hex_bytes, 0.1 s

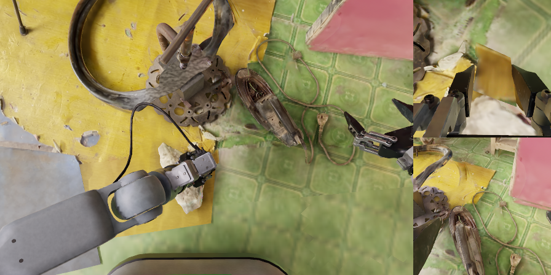R 339 534 118, -21 60 77, 97 0 26, 101. L 40 797 17, 51 82 27, 47 0 -88, 38. Camera 909, 3 99 10, 100 -3 0

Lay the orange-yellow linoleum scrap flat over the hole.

80080080080080080000078B7887B08128027E5B99
